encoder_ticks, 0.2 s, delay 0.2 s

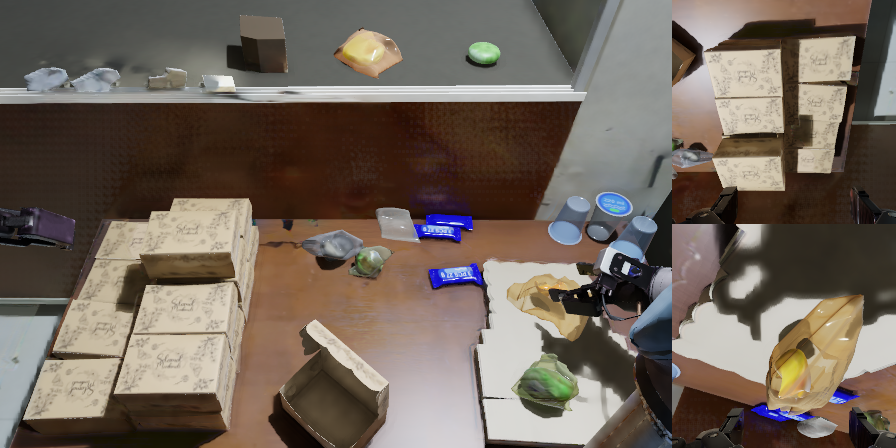R joints 43 -78 129 -145 -41 -85, 550 -398 108, 59 49 -64, -64 77 0, 83. L joints 71 -127 111 -103 -82 -15, 374 360 425, 50 -2 -87, 2 100 -1, 88. Camera -1 3 862, 68 2 -74, 1 -100 -1
2542,1162,3518,400,1585,1086,83,2861,604,3314,877,1116,1881,88

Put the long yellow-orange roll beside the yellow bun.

2561,1212,3523,322,1584,1116,56,2861,604,3314,877,1116,1881,88
